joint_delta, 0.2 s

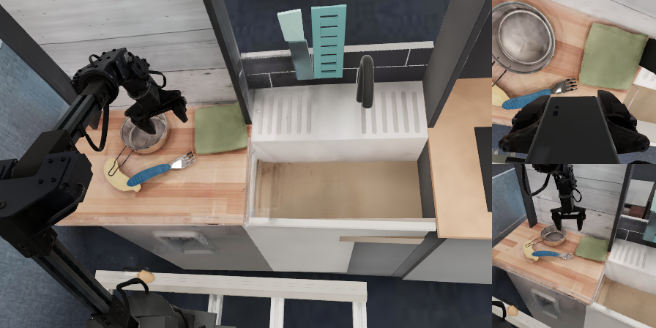R joints 10 18 9 -5 65 -10, 343 47 211, -2 -10 -99, 38 -92 9, 50. Camera 13 -250 802, 39 22 -90, 13 -98 -18

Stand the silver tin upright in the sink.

R543530488520475541494
